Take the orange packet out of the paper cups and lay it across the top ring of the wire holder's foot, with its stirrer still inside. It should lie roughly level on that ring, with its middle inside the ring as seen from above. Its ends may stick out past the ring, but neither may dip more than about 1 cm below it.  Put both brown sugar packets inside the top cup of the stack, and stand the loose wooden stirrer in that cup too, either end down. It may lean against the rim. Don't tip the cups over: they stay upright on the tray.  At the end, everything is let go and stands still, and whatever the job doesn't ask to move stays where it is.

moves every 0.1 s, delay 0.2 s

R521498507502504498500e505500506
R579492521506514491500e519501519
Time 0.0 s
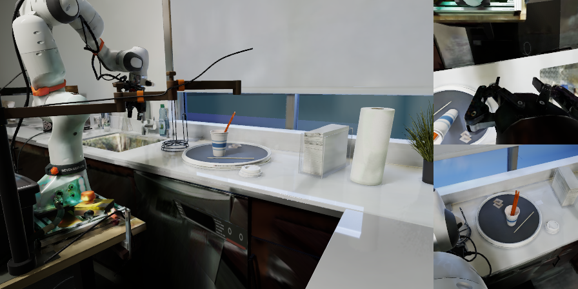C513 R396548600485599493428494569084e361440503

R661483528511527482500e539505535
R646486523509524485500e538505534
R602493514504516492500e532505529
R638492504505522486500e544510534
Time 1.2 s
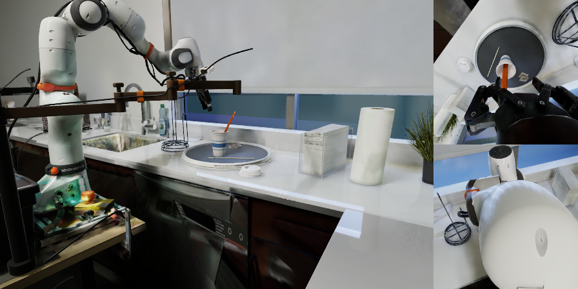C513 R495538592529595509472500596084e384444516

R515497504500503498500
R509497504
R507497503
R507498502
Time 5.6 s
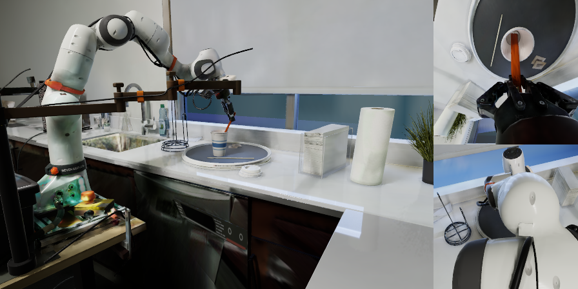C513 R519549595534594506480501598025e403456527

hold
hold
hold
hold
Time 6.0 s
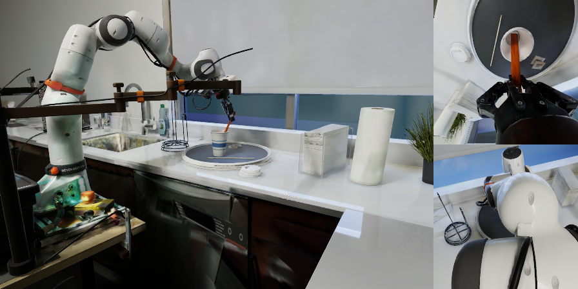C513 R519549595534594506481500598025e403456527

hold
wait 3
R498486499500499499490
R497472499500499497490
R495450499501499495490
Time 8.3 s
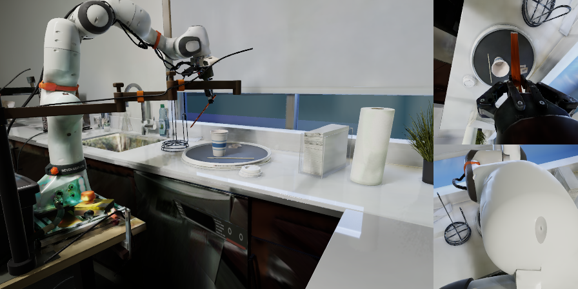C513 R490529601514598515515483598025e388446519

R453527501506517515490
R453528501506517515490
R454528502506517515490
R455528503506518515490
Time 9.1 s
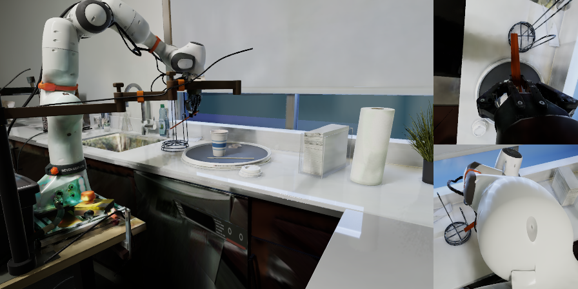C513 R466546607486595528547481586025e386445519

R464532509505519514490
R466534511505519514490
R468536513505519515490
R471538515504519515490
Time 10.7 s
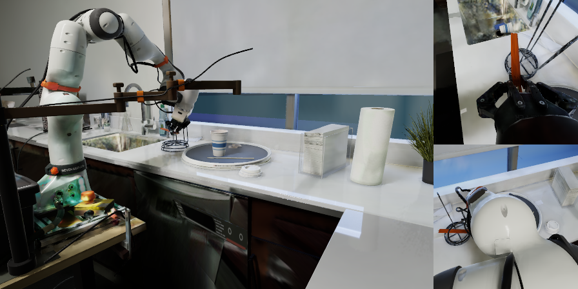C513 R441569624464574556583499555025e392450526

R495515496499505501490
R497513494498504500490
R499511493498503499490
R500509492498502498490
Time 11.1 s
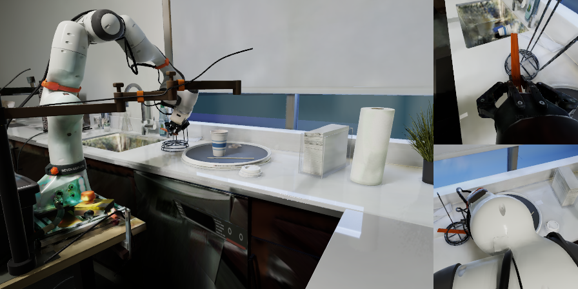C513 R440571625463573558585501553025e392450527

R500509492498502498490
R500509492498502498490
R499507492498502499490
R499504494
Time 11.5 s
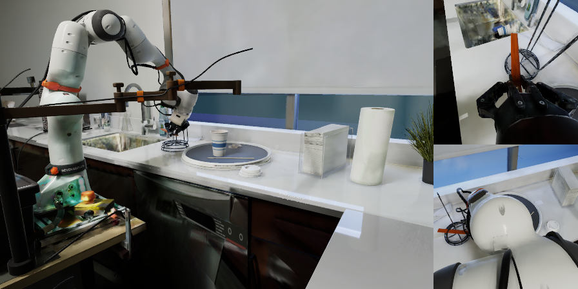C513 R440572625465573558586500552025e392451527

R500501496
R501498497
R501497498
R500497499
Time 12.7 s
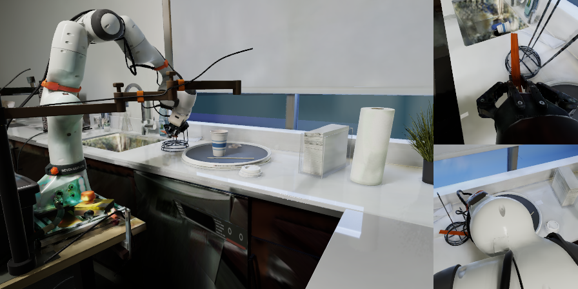C513 R439573623466574558586500551025e392450527

R501509506
R501517511
R501518512
R503524514
R506525516501499499490
R507524517
R508523517
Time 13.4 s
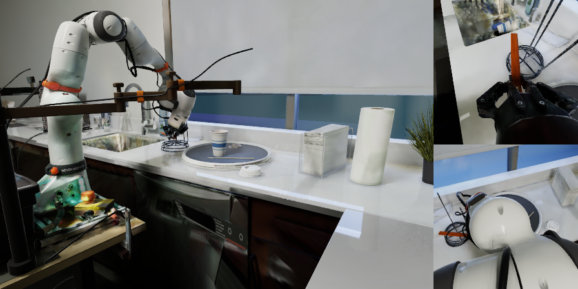C513 R438577624465574558586502550025e394452529

R508520516
R508518514
R507517512
R507516510
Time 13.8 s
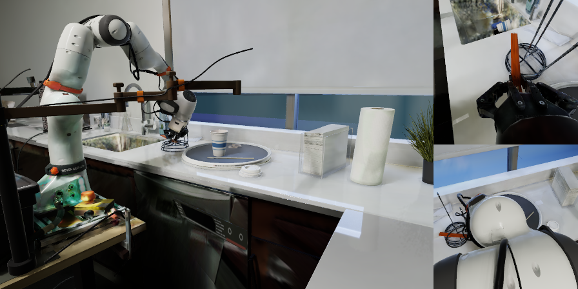C513 R438581626464573558586502551025e396454531

R506517509
R506515509
R506513509
R506510509
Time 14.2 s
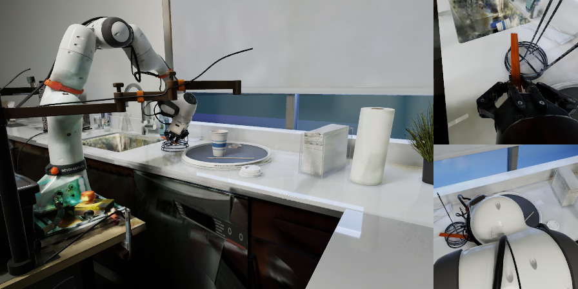C513 R438584627464573558586502551025e398455532

R506508508501499499518
R506507508501499499518
R506507508501499499518
R505507507500499499511
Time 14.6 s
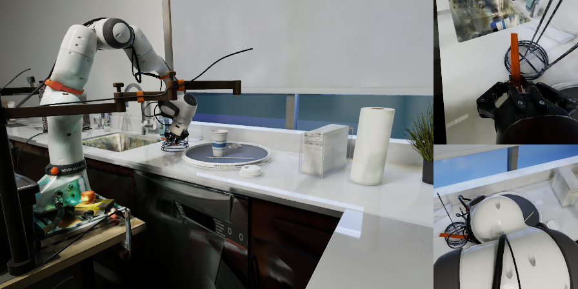C513 R438585627464573558586501551031e399456533

R504506505
R502504503
hold
hold
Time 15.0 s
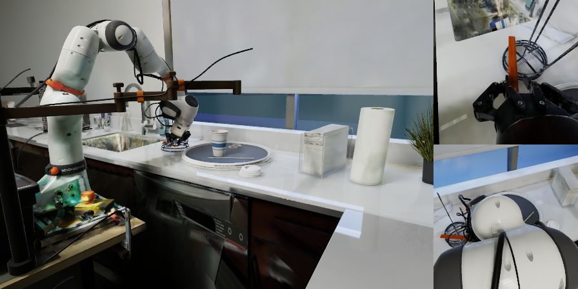C513 R440586629464573558586501552043e400458534

R500498498
R500498497
R500498497
R500498497
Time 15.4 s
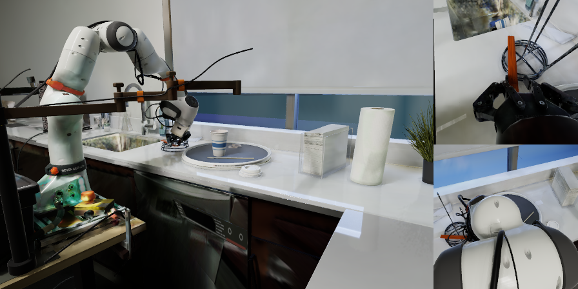C513 R440587630464573558586501552043e400458535

R499498497
R499498498
R498498498
R498498498
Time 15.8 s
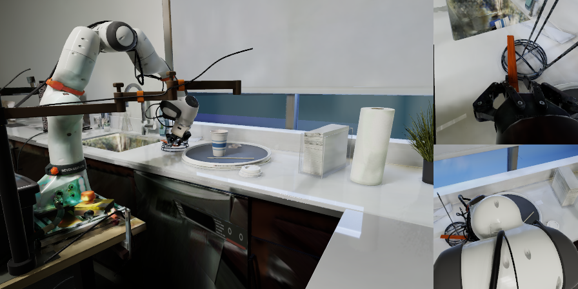C513 R440587630465573558586500552043e400458535

R498498498
R498499497
R498500497
R498500497
R498500498
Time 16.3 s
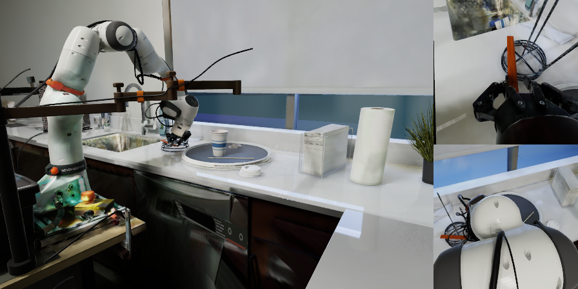C513 R440586630465574558586500552043e400458535

hold
hold
hold
hold
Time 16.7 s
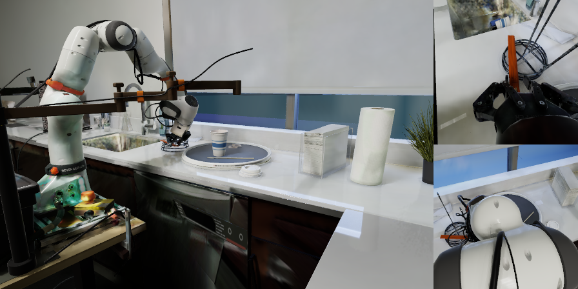C513 R440586629465574558585500552043e399457534

hold
R501487498
R502475496
R507462486498498497500
R510454477496496493500
R513461467493493488500
R513472461491491485500
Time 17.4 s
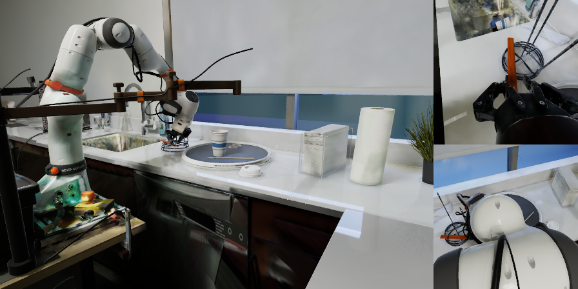C513 R442579627466576555584499554043e396454531

R512484459489489483500
R512492459488489482500
R514495461488489481500
R516496462488489480500
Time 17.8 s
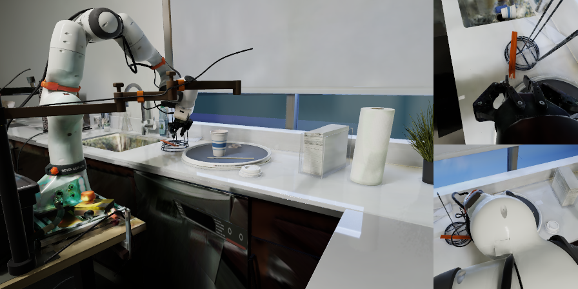C513 R447571614474586543577492563043e390448525

R518496464489489480500
R519496465489488480500
R521496468489488480500
R523497470489488480500
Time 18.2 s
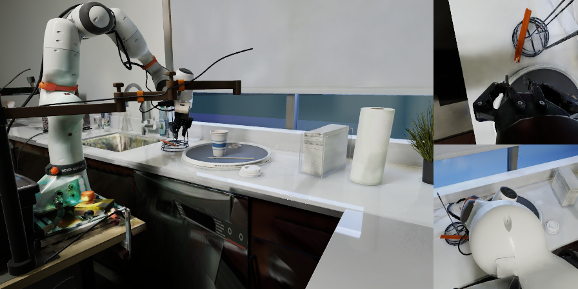C513 R453570602487595529567487573043e385446520

R525499473489488480500
R527501475490488480500
R529503478490488480500
R530504480490487480500
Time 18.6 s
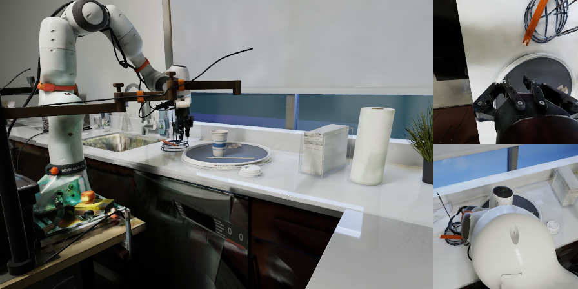C513 R460570592505599515554485583043e383444517

R532505483489487480500
R533506486489487481500
R536508489489487481500
R538511492490487482500
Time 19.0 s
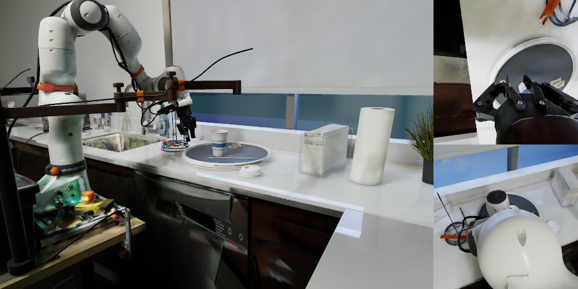C513 R470570584524597504540486591043e383444517

R540515494490487482500
R539516497490488483500
R532514502492490487500
R529512505494491489500
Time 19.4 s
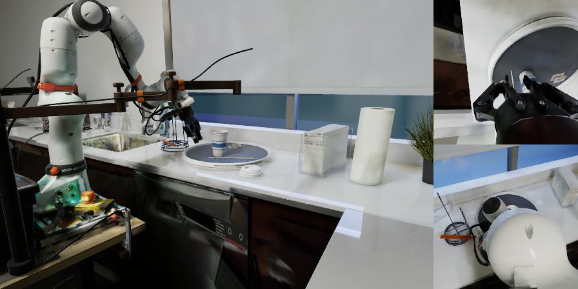C513 R480572578543590496526491596043e385445518

R527510508495492491500
R525509508495493492500
R522509508496493493500
R519509509497494494500
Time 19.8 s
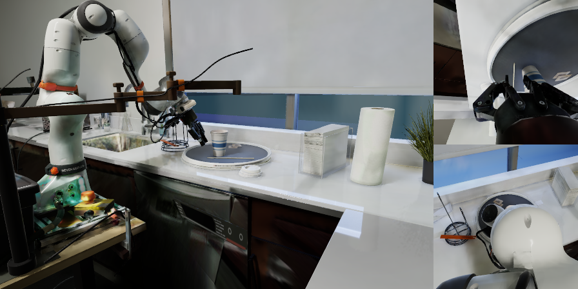C513 R486574576552585493519496598043e388447520

R517509509497495495500
R516509509497495496500
R515509509497495496500
R515509508497495496500
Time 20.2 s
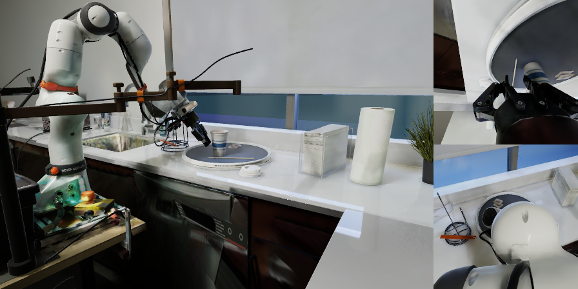C513 R490574575557581492516498599043e390448522

R512508509498496497500
R510507509499496498500
R507507510499497499500
R506507511
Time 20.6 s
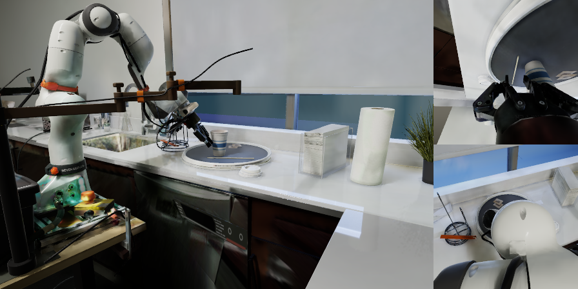C513 R493575574561579492513500599043e391449523

R505507511
R505507511
R504506509
R503505506
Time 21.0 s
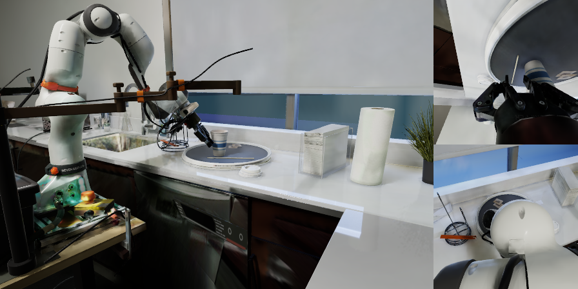C513 R493575575561579492512501599043e392449524

R502503504
hold
hold
R499498499
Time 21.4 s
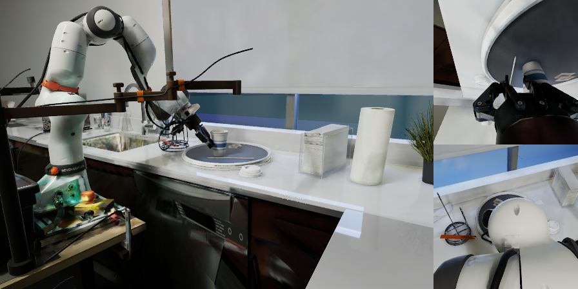C513 R494577577561579492511501599043e393450526

R499498498
R499498498
R499498498
R498498499
R498498499
R498498499
R498498499
R495508498500499500485
R491517496500499500485
R491517496500500500488
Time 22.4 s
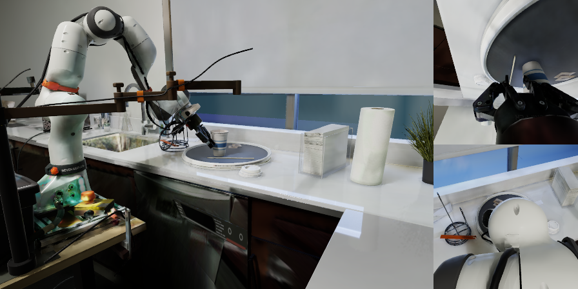C513 R494577577561579493510501599035e393451526

R495522498501501501494
R499523501
R501524502
R503524503
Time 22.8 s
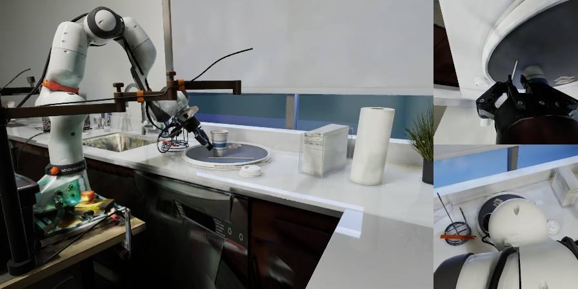C513 R492581576561579494509501600025e394451527

R505521504
R506518505
R506517505
R506516505
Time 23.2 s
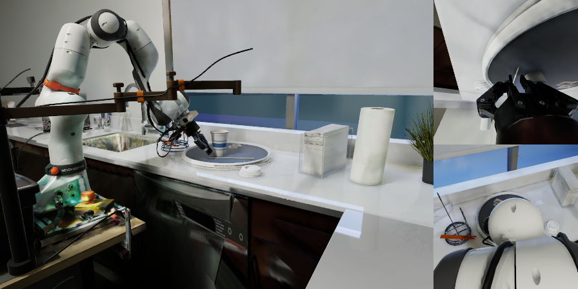C513 R491585576561579493509501600025e396453529

R505516505
R505514505
R505511505
R505508505
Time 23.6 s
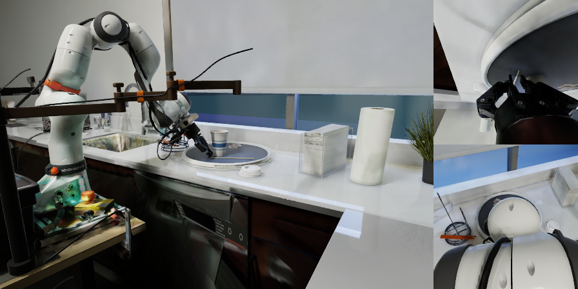C513 R492588576561579493509501600025e397454531

R504506505
R504506504
R503506504
R503506503
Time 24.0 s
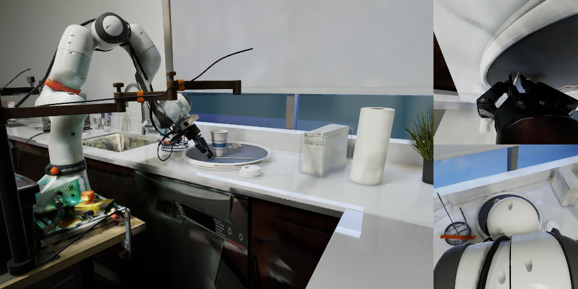C513 R492589576561579493510501600025e398455532

R503505503500500500476
R502503502500500500476
R501501500500500500479
R499501498500500500487
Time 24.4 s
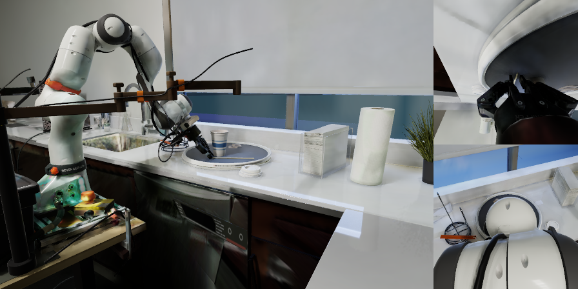C513 R493590577561579494510500600013e398456533

R498501497
R498501498
R498501498
R498501498
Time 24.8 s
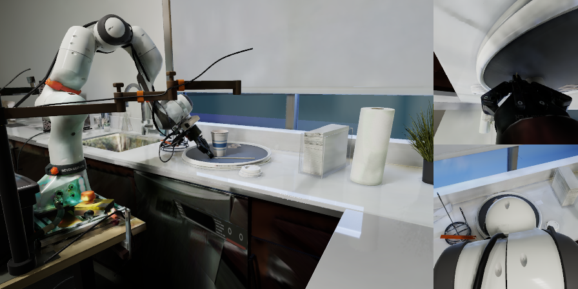C513 R493590577561579494510500600002e399456533

R498501498
R498501498
R498501498
R498501498
R498501498
R498501498
R498501498
R498501498
R498501498
R498501498
R498501498
R498501498
R498501498
R498501498
R498501499
R498501499
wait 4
R497491496
R494480492
R491466488500500501498
R491451487500499501498
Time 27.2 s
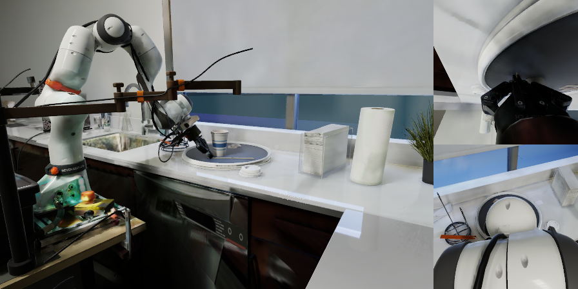C513 R492590576561579494510500599003e397455531

R495431489500497505498
R497416491500496508498
R500429493500496506498
R498425493499494508498
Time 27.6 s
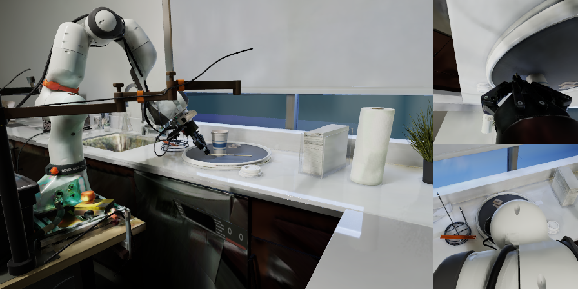C513 R489580573556583494510500600003e392449524

R495423492499493511498
R495415493499493514498
R496431496499494510498
R495427497499493511498
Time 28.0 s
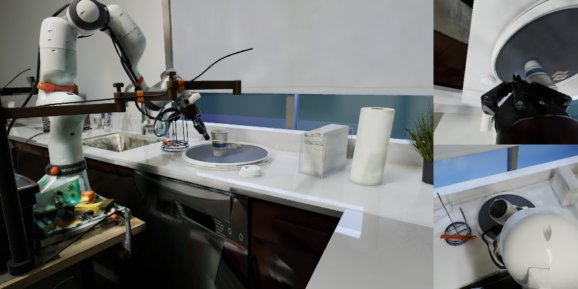C513 R489561570547588496507500600003e383443513

R494425499499491514498
R495416502499490518498
R496414509499488521498
R494416515498486523498
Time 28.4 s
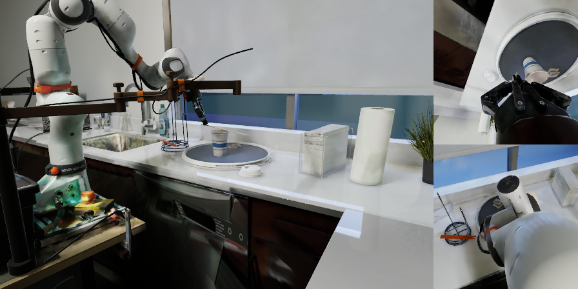C513 R487543567535594498502502600003e376441505

R494429521497485524498
R496440525497484525498
R500454529496483525498
R503463533496483526498
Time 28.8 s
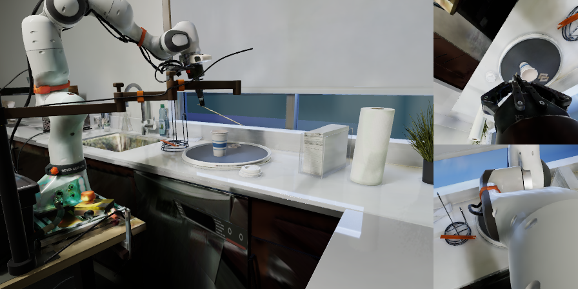C513 R483523567513599497491504600003e376441505

R504469535496483525498
R505472537496483525498
R505472536496482525498
R505471535497483525498
